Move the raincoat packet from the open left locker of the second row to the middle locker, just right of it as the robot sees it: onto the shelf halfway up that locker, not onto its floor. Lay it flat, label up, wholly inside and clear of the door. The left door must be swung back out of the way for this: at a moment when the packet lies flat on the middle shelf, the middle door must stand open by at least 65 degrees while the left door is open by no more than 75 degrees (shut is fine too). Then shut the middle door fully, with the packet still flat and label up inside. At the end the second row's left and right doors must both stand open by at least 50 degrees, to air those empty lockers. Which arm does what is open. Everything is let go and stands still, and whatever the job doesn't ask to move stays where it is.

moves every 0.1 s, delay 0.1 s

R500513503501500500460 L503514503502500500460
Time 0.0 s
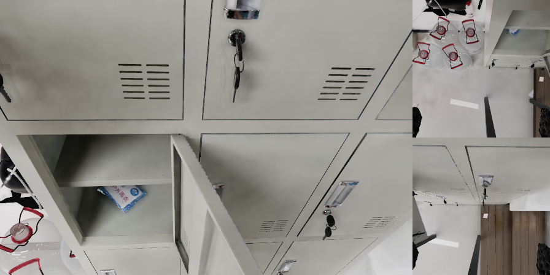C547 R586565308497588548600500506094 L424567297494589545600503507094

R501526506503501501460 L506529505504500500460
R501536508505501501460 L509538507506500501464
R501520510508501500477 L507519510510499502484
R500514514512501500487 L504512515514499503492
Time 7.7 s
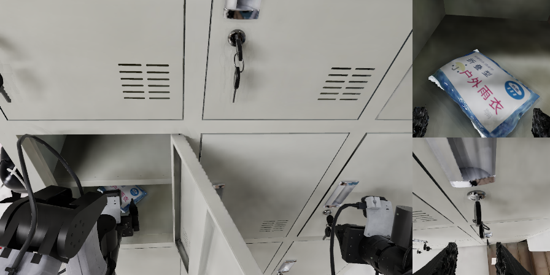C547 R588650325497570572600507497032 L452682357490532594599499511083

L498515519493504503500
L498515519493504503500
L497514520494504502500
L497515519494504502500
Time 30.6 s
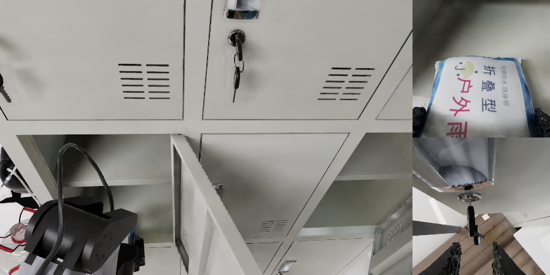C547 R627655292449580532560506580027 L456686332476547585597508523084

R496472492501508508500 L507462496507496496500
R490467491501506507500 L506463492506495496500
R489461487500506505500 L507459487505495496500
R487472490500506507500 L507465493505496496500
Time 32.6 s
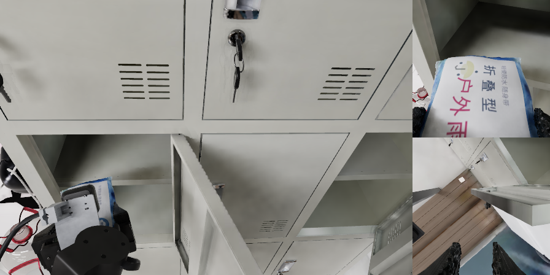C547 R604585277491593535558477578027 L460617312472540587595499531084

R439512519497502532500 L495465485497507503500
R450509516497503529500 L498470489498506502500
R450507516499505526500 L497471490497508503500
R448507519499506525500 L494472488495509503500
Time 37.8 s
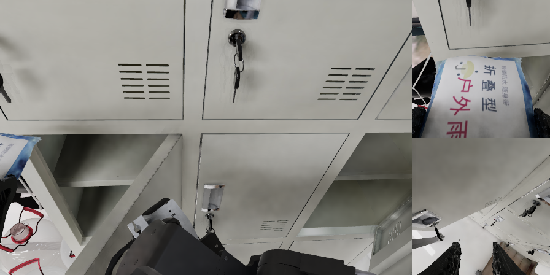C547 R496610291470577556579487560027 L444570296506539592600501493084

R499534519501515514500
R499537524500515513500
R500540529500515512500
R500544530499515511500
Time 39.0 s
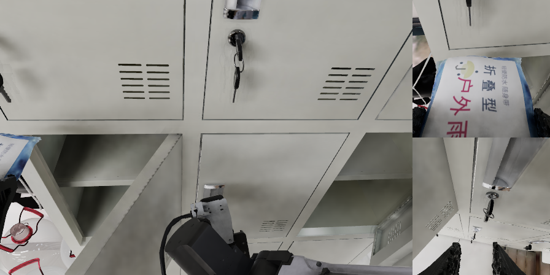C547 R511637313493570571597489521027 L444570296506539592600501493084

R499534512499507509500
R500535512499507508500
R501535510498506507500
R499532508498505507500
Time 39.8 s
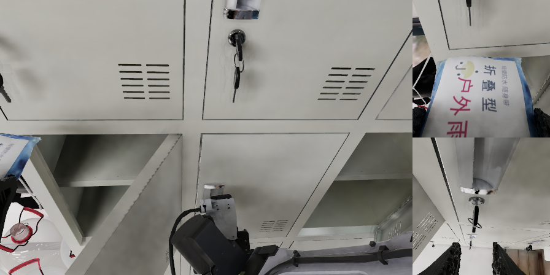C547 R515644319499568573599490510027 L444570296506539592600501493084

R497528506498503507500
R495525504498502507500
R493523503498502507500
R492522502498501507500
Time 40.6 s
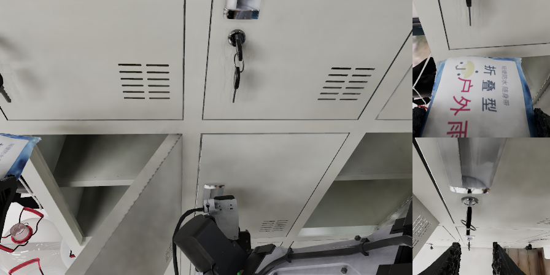C547 R517647321502568573599491506027 L444570296506539592600501493084

R491512501499499507500
R491506501500499506500
R494502500500499504500
R498502499
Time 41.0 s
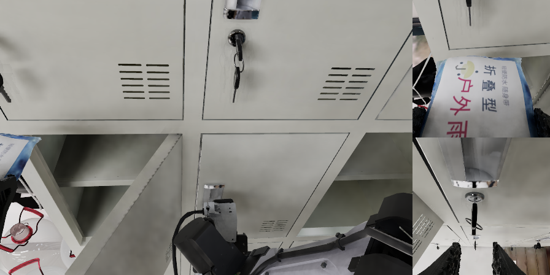C547 R515650321499568573600496506027 L444570296506539592600501493084

R500502499
R502503498
R503503498
R503503498
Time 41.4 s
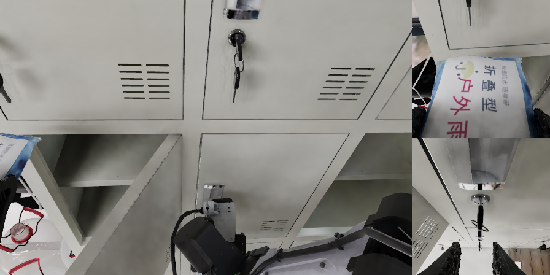C547 R514650321497568573600498506027 L444570296506539592600501493084

R503502498
R503502498
R503502498
R503502498
R503502498
R502501499
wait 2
R500506506
R500512512
R498515517
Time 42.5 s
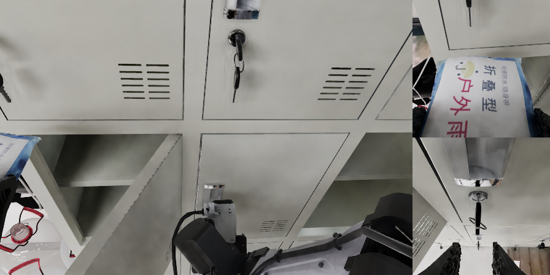C547 R515652321498569572600496506027 L444570296506539592600501493084

R492509521
R484499523503498504500
R482492520504497505500
R483493518504497505500
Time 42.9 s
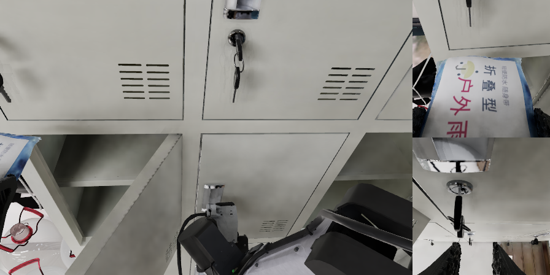C547 R517659324502571570600493504027 L444570296506539592600501493084

R486495516504498504500
R486497516503498504500
R486497517503498504500
R486496518503498504500
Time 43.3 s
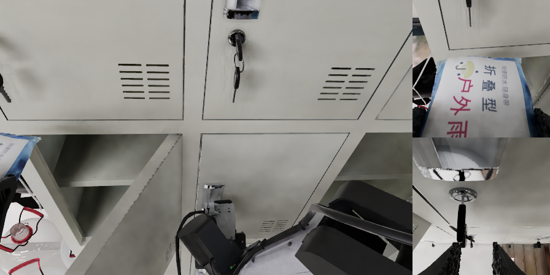C547 R517660326501571570600493505027 L444570296506539592600501493084

R487495518504499504500
R487494514503499504500
R488492512503499504500
R488491511503498504500
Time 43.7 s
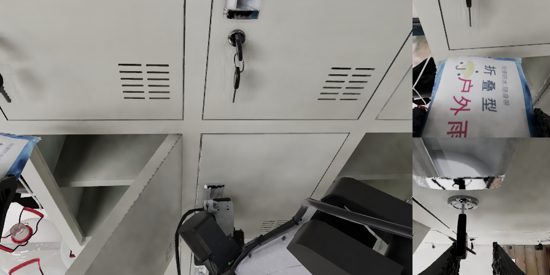C547 R516662328501571570600494505027 L444570296506539592600501493084

R488491510503498504500
R488491510503498503500
R488491510503499503500
R490492509503499503500
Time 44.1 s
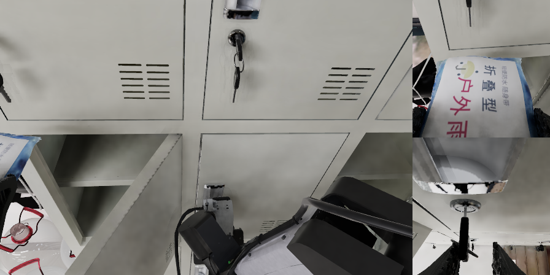C547 R515661328500571571600494506027 L444570296506539592600501493084

R493495505502499502500
R498499502
hold
hold
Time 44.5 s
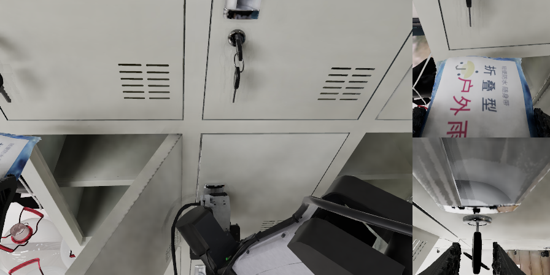C547 R514660330498569572600496506027 L444570296506539592600501493084

R499500501500500500492
R499500501500500500492
R499500501500500500485
R499500501500500500487
R499500501500500500490
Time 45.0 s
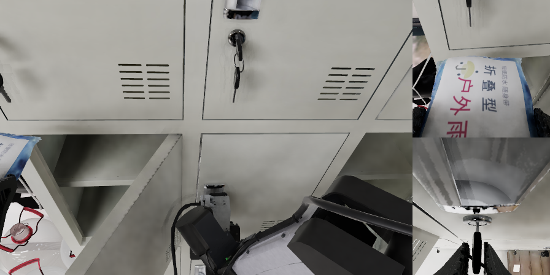C547 R514660330498569572600496506011 L444570296506539592600501493084

R499500501500499501493
R499500501500499501495
R499500501500500500495
R499500498500498500493
R500500495500497501493
R501500488500493500493
R503500482500490500493
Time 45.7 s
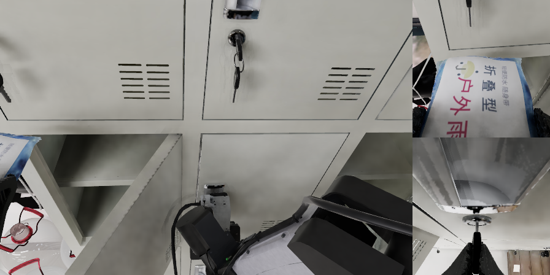C547 R514660330498569572600497506007 L444570296506539592600501493084

R507500469499483499493
R513500459498478496494
R517500453497475494494
R519500454498474493494
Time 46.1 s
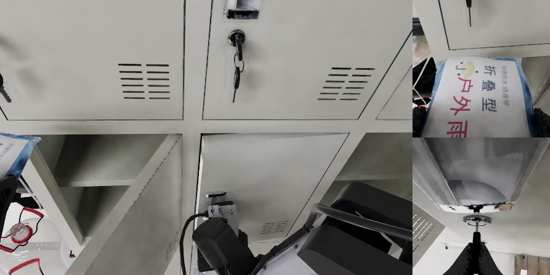C547 R515660324485568572598503518006 L444570296506539592600501493084

R521500455498474493494
R522499456499473493494
R523499459499474493494
R522499464500476493494
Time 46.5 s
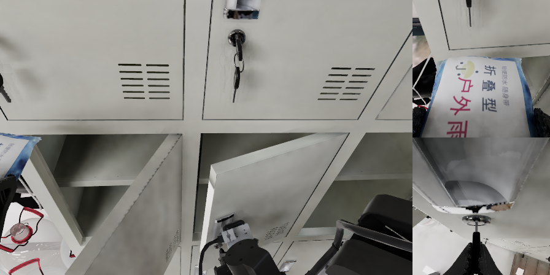C547 R521660311469569565592503539006 L444570296506539592600501493084

R519499470501478493494
R513499479502484493494
R512499482502485493494
R511498483502486493494
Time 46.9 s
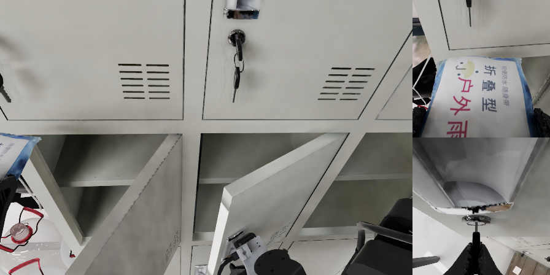C547 R526660305460570559585504552006 L444570296506539592600501493084

R512498482502486493494
R512499483502487493494
R511498484502487493494
R511498484502488493494
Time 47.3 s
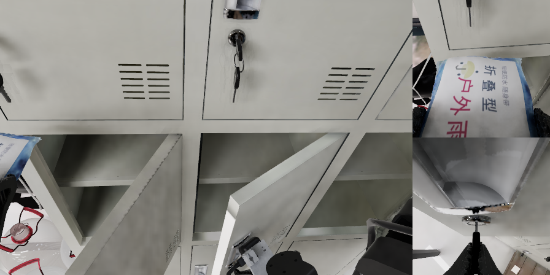C547 R529660302457571556581504558006 L444570296506539592600501493084

R511498484502488493494
R510498486503489494494
R508498487503490494494
R506498489503491494494
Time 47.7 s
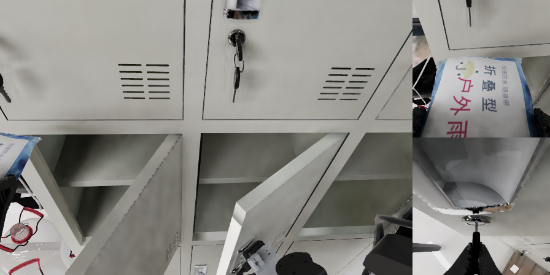C547 R531660300454571553578504562006 L444570296506539592600501493084

R504498491503493494494
R504498491503493494494
R504498491503493494494
R505498492503493494494
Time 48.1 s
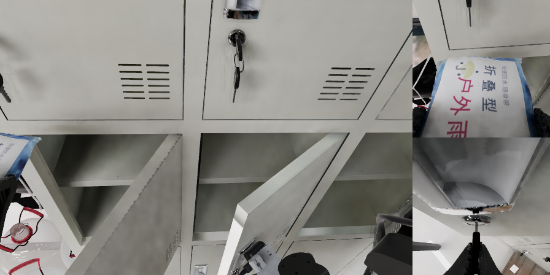C547 R531660300454571553578504563006 L444570296506539592600501493084

R504498493503494494494
R503498494503494494494
R501498496503495495495
R500498497503495495494
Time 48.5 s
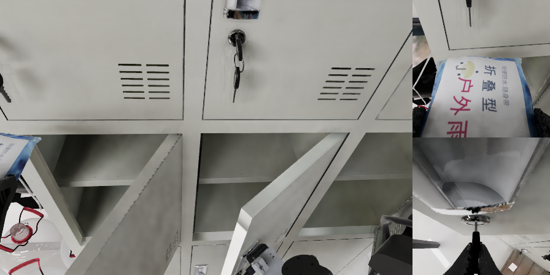C547 R532660299454571553577503563006 L444570296506539592600501493084

R500498497503495495494
R500498497503494495494
R500498497503495495494
R500498497503495495494
R500498497503495495494
R500498497503495495494
R500498497503494495494
R500498497503495495494
R500498497503495495522
R500498497503495495522
R499499498501497497517
R500502498
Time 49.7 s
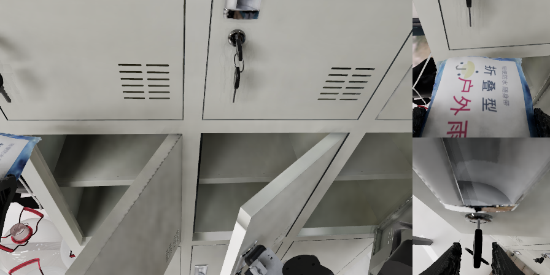C547 R532659298454571553573497568027 L444570296506539592600501493084

R500503498497502501500
R499501500498503502500
R501485498498503502500
R504471496498504502500
